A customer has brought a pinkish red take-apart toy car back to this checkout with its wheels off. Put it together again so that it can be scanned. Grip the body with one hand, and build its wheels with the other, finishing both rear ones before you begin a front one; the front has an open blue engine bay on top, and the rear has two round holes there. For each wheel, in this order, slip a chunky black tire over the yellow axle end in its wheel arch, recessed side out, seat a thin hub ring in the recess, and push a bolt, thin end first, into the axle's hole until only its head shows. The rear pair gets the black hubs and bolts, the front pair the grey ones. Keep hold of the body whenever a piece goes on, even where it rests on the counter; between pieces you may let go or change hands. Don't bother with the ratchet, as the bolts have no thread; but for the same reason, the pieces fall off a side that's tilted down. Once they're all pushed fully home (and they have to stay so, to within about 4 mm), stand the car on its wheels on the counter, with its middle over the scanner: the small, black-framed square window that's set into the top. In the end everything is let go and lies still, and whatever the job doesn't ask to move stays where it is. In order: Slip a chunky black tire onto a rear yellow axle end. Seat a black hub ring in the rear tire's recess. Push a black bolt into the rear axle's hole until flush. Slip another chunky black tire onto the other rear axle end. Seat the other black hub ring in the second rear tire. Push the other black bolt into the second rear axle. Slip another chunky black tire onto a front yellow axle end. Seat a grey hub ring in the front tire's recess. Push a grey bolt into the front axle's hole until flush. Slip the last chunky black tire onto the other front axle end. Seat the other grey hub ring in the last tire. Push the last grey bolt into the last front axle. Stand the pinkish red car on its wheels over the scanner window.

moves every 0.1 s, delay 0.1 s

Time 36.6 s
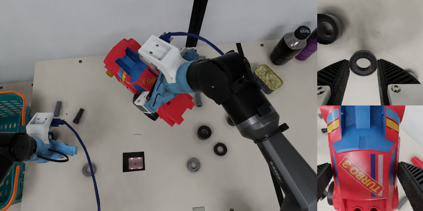C570 R494627310452581534558501581095 L427671275498598517600503496039

L547477540537516498490
L556474535538518495490
L562470530538520492490
L567464520535520489490
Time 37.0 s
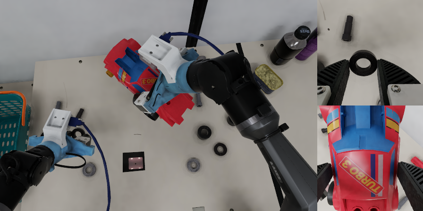C570 R494627310452581534558501581095 L443665286508585552597505478039

L569460511533521486490
L568457500530520484490
L566455494528520483490
L561456491524518484490
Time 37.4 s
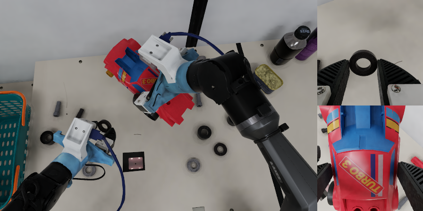C570 R494627310452581534558501581095 L465656287533562572590502457039

L557458491521517485490
L552462493517514487490
L547465495514511488490
L535475502509507493490
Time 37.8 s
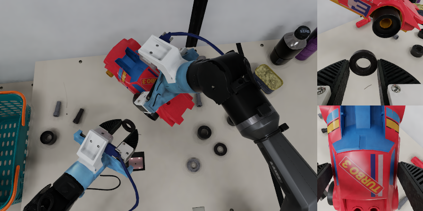C570 R494627310452581534558501581095 L483646285553543574582499442039

L525481508506503496490
L514484509504500497490
L507487506504500497490
L503490504503500498490
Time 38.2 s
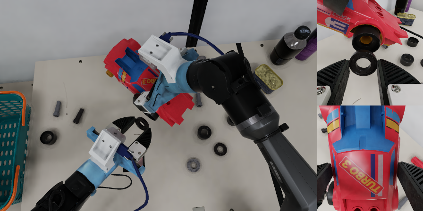C570 R494627310452581534558501581095 L489644286555540573580499440039

L502491503503500498490
L502490503503500498490
L502490503503500498490
L502490503503500498490
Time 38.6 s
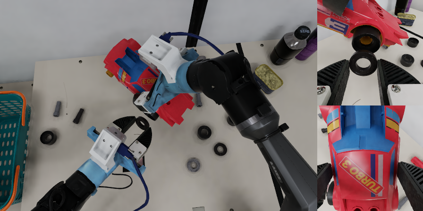C570 R494627310452581534558501581095 L489643287555539573580499440039

L501493502
L501496501
L500498500
hold
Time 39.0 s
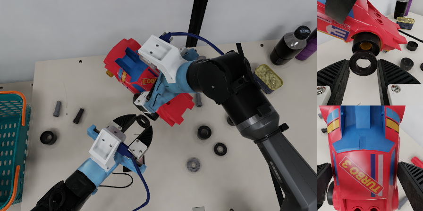C570 R494627310452581534558501581095 L489642287556537574580499440039

hold
hold
L501499500
L503499501499500501490
L504498501499500502490
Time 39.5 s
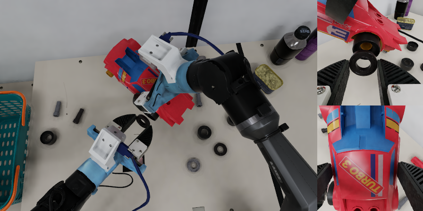C570 R494627310452581534558501581095 L490641288556536574580499440039

L503499501498500503490
L502503501497500504490
L502505501496499504490
L503505501497500503490
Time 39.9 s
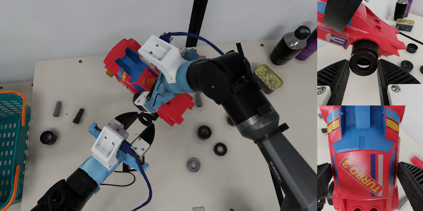C570 R494627310452581534558501581095 L491639288555537574580501440039

L502507502497500502490
L502508502497500502490
L502508502498500502490
L502507502
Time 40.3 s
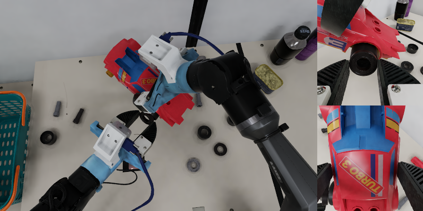C570 R494627310452581534558501581095 L492639289555538574580501440039

L502507503
L503506503
L503505504
L502504503
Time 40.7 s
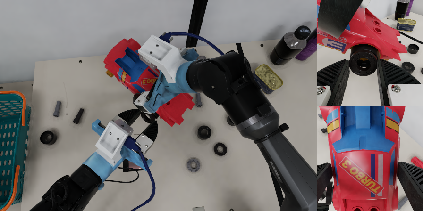C570 R494627310452581534558501581095 L493639290555538574580501440039

L502504503
L501505502
L501506502497500502490
L500505502497500502490
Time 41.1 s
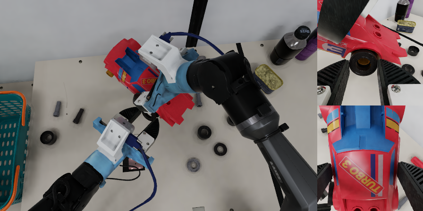C570 R494628310452581534559501581095 L493638291555538574580501440039

L500503502
L499502502
L499501502
L500501501500500500490
